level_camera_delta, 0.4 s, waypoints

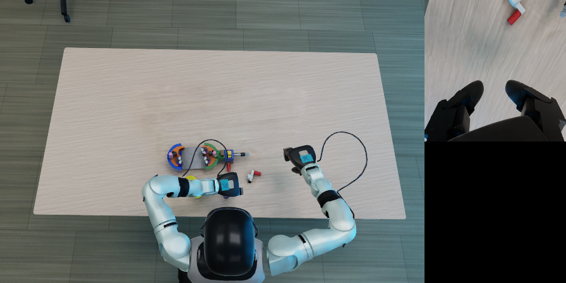R 307 1060 242, -7 100 -4, -47 0 88, 29, tips -11 63 126, -11 100 124, -47 42 56. L 73 1117 152, 1 100 1, 99 -1 -13, 27, tips 11 61 127, 11 96 129, 46 40 54. Camera 1200, 1 95 30, 100 -1 0

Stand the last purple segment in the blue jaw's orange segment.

R521491511506507493507t500501500m500500500 L499502496498500500506t500500500i500499500
